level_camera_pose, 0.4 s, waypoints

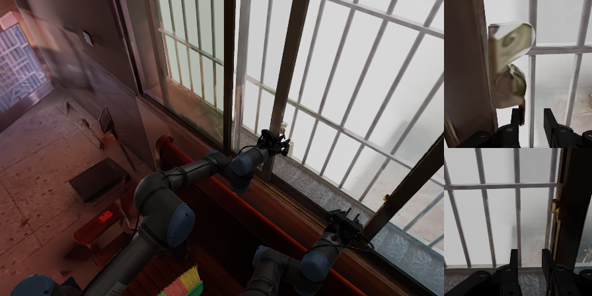R 465 953 499, 66 26 70, 73 0 -69, 27. L 280 974 877, 69 26 68, 70 0 -71, 27. Camera 1359, 0 76 65, 100 0 0
R616738375566526570573500431027 L570744469569526568570500429027

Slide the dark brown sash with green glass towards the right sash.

L591743449574526562564501424026
